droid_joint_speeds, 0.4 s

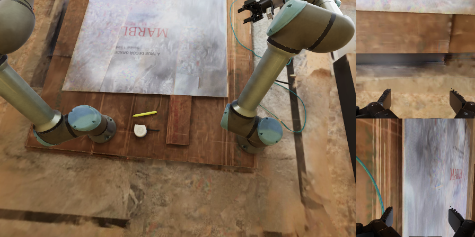R joints 69 -55 81 -92 -45 -31, 686 -322 128, -1 77 -64, -1 64 77, 85. L joints 114 -66 82 -109 -83 -65, 540 822 187, 0 14 -99, -100 1 0, 88. Camera -210 -13 997, 29 1 -96, 7 -100 1

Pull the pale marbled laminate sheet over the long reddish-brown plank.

[-0.01, 0.00, -0.01, 0.03, -0.01, 0.00, 0.00, 0.00, 0.00, 0.00, 0.00, 0.00, 0.00, 0.00]
